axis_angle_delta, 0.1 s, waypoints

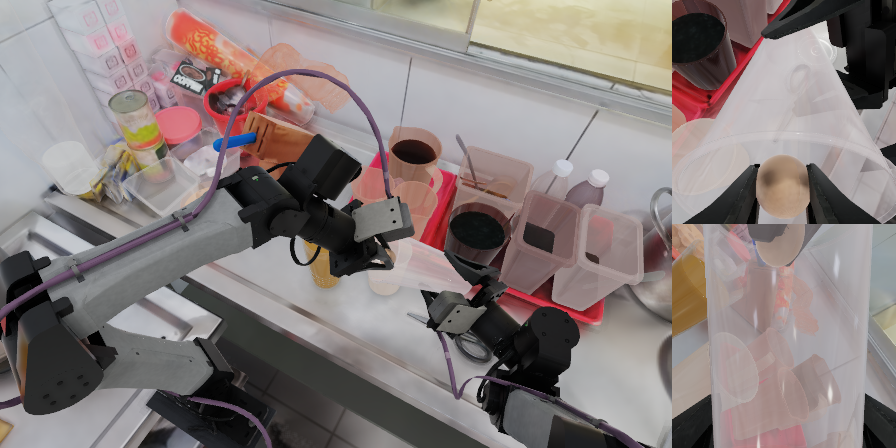R 309 -36 207, 43 90 -1, 50 -23 83, 68. L 271 45 248, 38 -62 -69, -85 -52 1, 23. Camera -60 -49 767, 54 29 -79, 48 -88 0

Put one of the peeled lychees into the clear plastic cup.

right position: 0.0 0.0 0.1; rotation: 0.73 0.64 -0.22 0.4; gripper: 6.6
left position: 0.2 -0.2 -0.1; rotation: -1.00 0.05 0.01 0.8; gripper: 1.9
